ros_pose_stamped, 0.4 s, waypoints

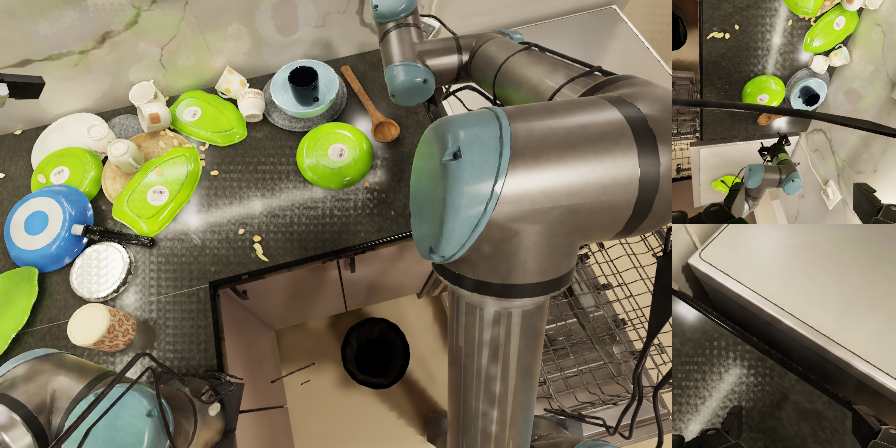R 732 -89 63, 20 -25 -95, -61 -79 8, 87. L 320 302 560, 61 -39 -69, 76 55 36, 88. Camera 77 -10 771, 41 10 -91, 11 -99 -6
right_pose: {position: {x: 0.7318, y: -0.0891, z: 0.0633}, orientation: {x: 0.937, y: -0.311, z: 0.136, w: 0.086}}
right_gripper: {position: 0.0874}
left_pose: {position: {x: 0.3205, y: 0.3023, z: 0.5597}, orientation: {x: 0.477, y: 0.786, z: -0.012, w: 0.394}}
left_gripper: {position: 0.0876}

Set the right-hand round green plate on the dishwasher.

right_pose: {position: {x: 0.6657, y: 0.0406, z: 0.0753}, orientation: {x: 0.925, y: -0.316, z: 0.198, w: 0.071}}
right_gripper: {position: 0.0871}
left_pose: {position: {x: 0.3200, y: 0.3017, z: 0.5602}, orientation: {x: 0.476, y: 0.788, z: -0.013, w: 0.391}}
